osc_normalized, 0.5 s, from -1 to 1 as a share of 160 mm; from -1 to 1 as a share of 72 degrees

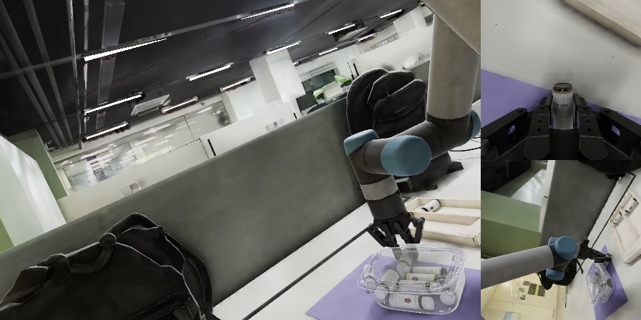R 508 -9 24, 0 0 -100, -94 -35 0, 22. Camera -34 562 435, 89 -45 -7, -44 -81 -40

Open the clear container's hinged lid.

[0.019, -0.019, 0.070, 0.000, 0.000, 0.000, 0.99]
